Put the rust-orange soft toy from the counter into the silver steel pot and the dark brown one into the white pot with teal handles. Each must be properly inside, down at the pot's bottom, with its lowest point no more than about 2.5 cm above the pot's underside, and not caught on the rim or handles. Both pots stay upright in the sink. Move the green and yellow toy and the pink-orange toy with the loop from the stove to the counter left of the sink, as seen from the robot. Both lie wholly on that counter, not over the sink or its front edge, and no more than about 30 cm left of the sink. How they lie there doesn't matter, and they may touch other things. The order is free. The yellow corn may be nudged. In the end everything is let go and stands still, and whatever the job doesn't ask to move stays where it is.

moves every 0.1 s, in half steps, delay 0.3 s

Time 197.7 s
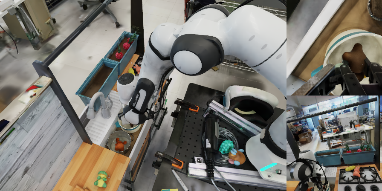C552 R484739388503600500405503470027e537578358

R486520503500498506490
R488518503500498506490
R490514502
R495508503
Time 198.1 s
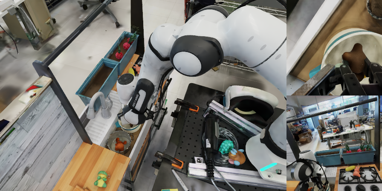C552 R484739388503600500405503469027e537579358

R496502501
hold
R500496498
R501496498
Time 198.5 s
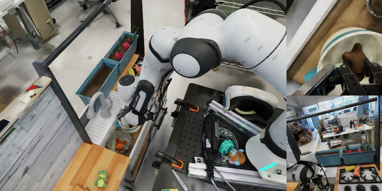C552 R482742389500600500405500469027e537582359

R502496500
R502496500
R502496500
R502496500
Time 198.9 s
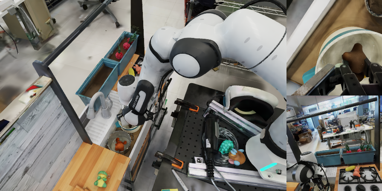C552 R482742389500600500405500469027e537582359

R502496500
R502496500
R502496500
R502496500
R502496500
R504496499
R504496499
R504498499
R504498499500500498518
R504498499500500498518
R504498499500500498519
R504498499500500498512
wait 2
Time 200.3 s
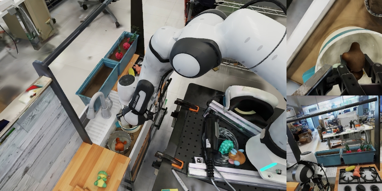C552 R482741389500600500405500469038e537582359

hold
hold
R502482500
R500462500
R501436504
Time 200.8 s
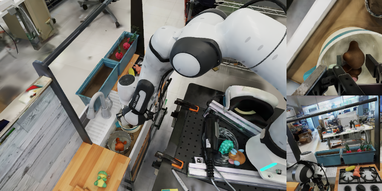C552 R482741388500600499405500469046e538581359

R503416505
R509408518502498500500
R513406528500496500500
R517414543502488500500
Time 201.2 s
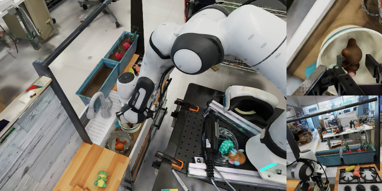C552 R481735389500600500405500469046e538576359

R520424555500482502500
R521438567503476503500
R521448575501472504500
R520460578501468504500
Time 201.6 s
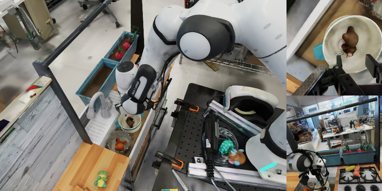C552 R482724394500600501406501466046e541567359

R514466579501464506500
R510470580501462506500
R506474581501460506500
R503474584504458507500
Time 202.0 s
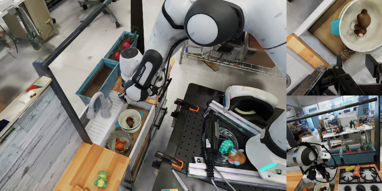C552 R486715406499600504412501453046e546561364

R500476587504458507500
R498476589504456507500
R496476590504456507500
R497476592504456509500
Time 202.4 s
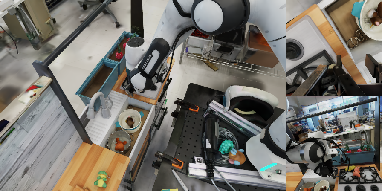C552 R489711418497600505423501436046e552559370

R497478594504458509500
R498478596504458509500
R496480596504460507500
R494484597502462508500
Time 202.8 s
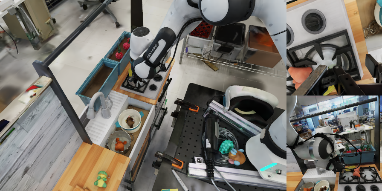C552 R492706432493599507442502419046e559559377

R491488595502466510500
R488500573502476510500
R488504567502480508500
R486506559502482508500
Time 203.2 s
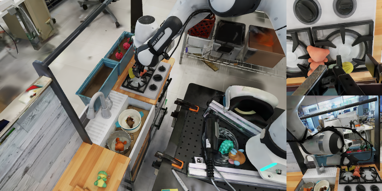C552 R495701443491599507457502410046e565559382

R484504558502484508500
R483506548502490508500
R485508545501492506500
R486510541500494506500
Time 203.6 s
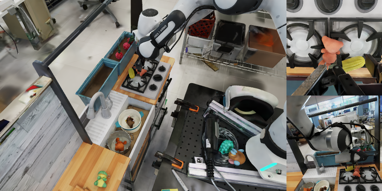C552 R496699452488599507468503405046e569561385

R485508539500494506500
R488508540500496506500
R489510536500496506500
R489510536500496506500
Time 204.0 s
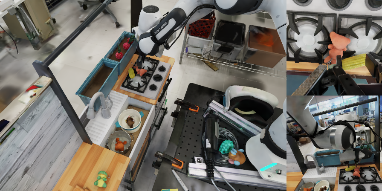C552 R496698456488599507472503404046e571563387

R486510535502498508500
R486510533502498508500
R487510528500500506500
R486512524500500506500
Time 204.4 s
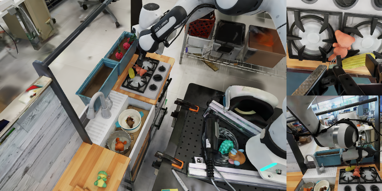C552 R496697459487599507475503403046e572564388

R487512520500500506500
R486514518500500506500
R486514518500500506500
R486512518500502506500
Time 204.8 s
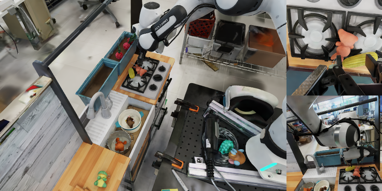C552 R496696460487599507476503403046e572565388

R490512517
R493508514
R494504508
R495500503
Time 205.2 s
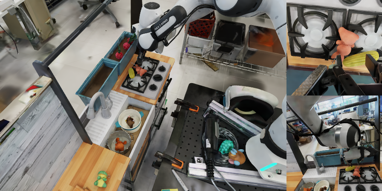C552 R495697461486599506475503403046e572566389

R498498499
R499496496
R501498498
R503498497
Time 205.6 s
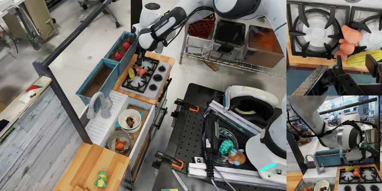C552 R495699463484598506475502403046e573569390

R503498497
R503498497
R503498497
R503498497
R503498497
R503498497
R503498497
R503498497
R503498497
R502496500
R502496500
R502496501
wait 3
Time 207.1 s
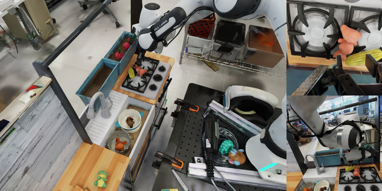C552 R495698463484599506475502403046e572568389

hold
hold
R499510502500500500529
R497520505500500500529
R494542508500500500527
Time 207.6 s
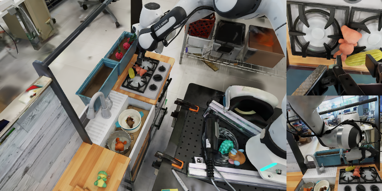C552 R495698463485599507475503403046e572568389

R490560509500500502518
R486558512500500502509
R482562517
R479558522
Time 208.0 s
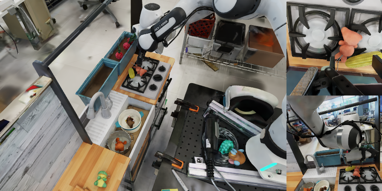C552 R496700462486599507475503403071e572569389

R477556522
R479546522
R481542521
R481538521
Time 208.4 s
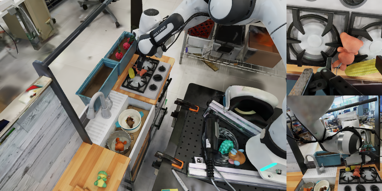C552 R496707462487599506475502403076e571574390

R483536521
R482536519
R484532517
R484532517
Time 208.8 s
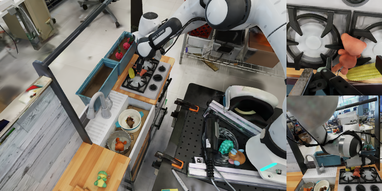C552 R495710462486599506475502403076e570578390

R486534516
R486530516
R487526516
R487522516
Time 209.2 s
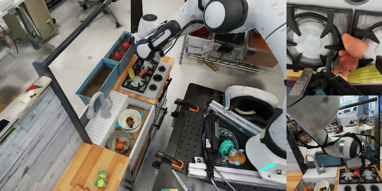C552 R494713463486599506475502403076e569581390

R489518515
R489518515
R491516513
R492510510
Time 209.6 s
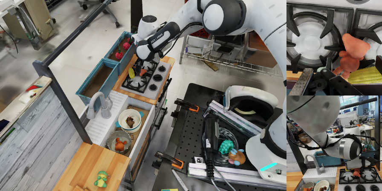C552 R494714463486599506475503403076e569583390

R493504506
R495498503
R496496499
R497496497
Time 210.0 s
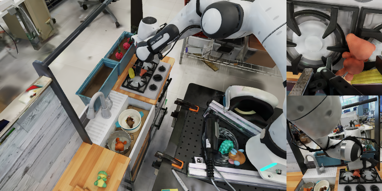C552 R493716465485599507476503403076e568585390

R499496496
R501498496
R501498498
R503498497
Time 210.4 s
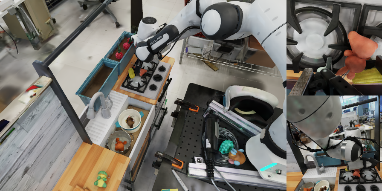C552 R492716465485599507476504403076e568586390

R503498497
R503498497
R503498497
R503498497
R501498498
R501498496
R501498496
R501498496
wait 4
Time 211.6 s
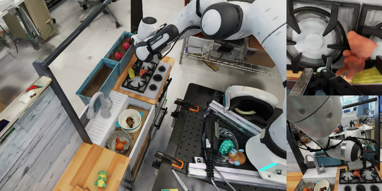C552 R492716465484599507475503403076e568586390

R502496500500500500460
R502496500500500500460
R502498500500500500460
R500500500500500500460
R500500500500500500460
R500502500500500500460
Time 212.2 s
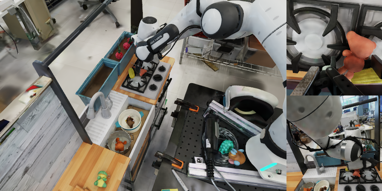C552 R492716465484599507475503403054e569586390

R500502500500500500465
R500502500500500500474
R500502500500500500474
R500480502500500500474
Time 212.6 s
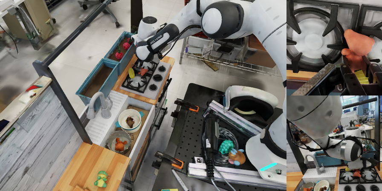C552 R492716464484599507475503403026e569585390

R500460502
R500440500
R501424498
R503428495
R506436492
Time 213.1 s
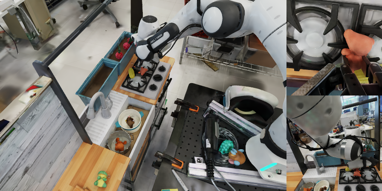C552 R492712465484598507475503403026e569583390

R508460490
R509480487
R509494487
R508500490
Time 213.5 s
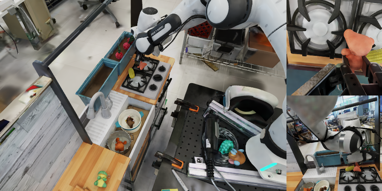C552 R491703466483598508476504403026e570576390

R506500492
R503498497
R503496497
R502496500
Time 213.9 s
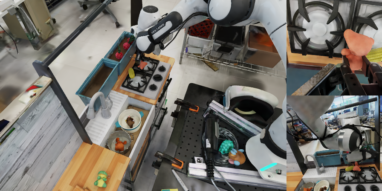C552 R492702465483598508476504403026e570574390

hold
hold
hold
hold
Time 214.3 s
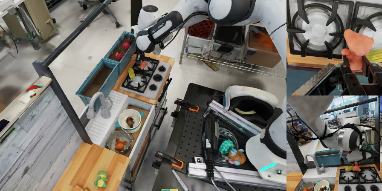C552 R493702464484599507476503403026e570573390

hold
R496502483500504500490
R494502462
R491502434500508500490
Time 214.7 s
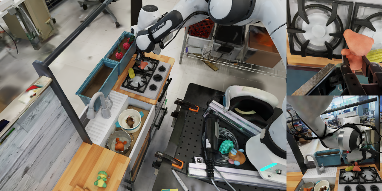C552 R493702464484599507476503403026e570573389

R491500416502510500490
R490498405502512500490
R498496402503512497490
R502494404503514497490
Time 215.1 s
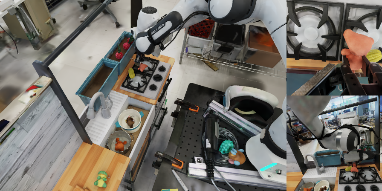C552 R491703459484599505473500404026e570571389

R505492406505514497490
R505492406503516497490
R503492406503516497490
R501490407504518499490
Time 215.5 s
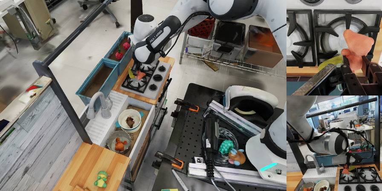C552 R489704444486599504466499406026e566565385

R499490409504518499490
R499490407504520499490
R499490407504520499490
R498490410504520499490
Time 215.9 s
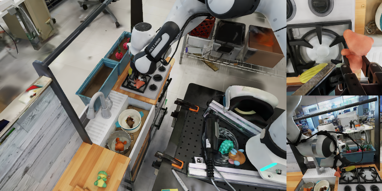C552 R488704428488599504457499410025e561558378

R494490411502520500490
R490490412502522500490
R488490412502522501490
R484492413502522501490
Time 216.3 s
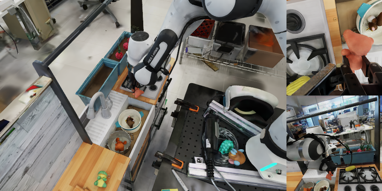C552 R487705413491599504448499415025e556554371

R480492414502522501490
R476492415502522500490
R472492416504522501490
R468492417504522501490
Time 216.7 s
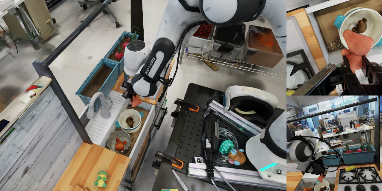C552 R485705400492600504440498420025e551551364

R467494418502522501490
R465494420502522501490
R464496423502522501490
R464496423502522500490
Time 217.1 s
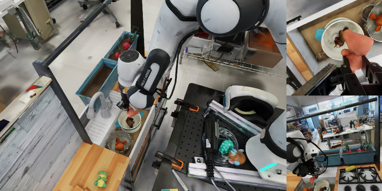C552 R481705384495600503429499429025e545549354

R463496421502522500490
R463496421501522498490
R463498421501520498490
R459498422500520498490
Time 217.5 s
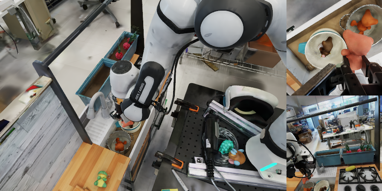C552 R476705372495600503422498437025e542549346

R455498423500520498490
R450500426500520498490
R446502427501520498490
R442504428501518498490
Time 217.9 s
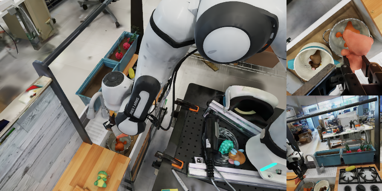C552 R472705358497600502416498446025e539549338

R438510427501518498490
R432514429502516500490
R427518432502516500490
R423520435502516500490
